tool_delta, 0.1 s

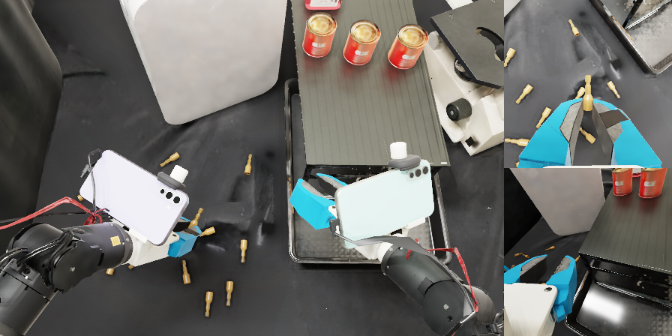R 105 680 265, -42 54 73, 91 28 32, 27. L -94 755 212, 38 86 34, 81 -13 -57, 11. Camera 886, 1 92 40, 100 -2 0

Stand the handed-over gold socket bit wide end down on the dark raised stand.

R483463500520488505499 L539528495500516511489
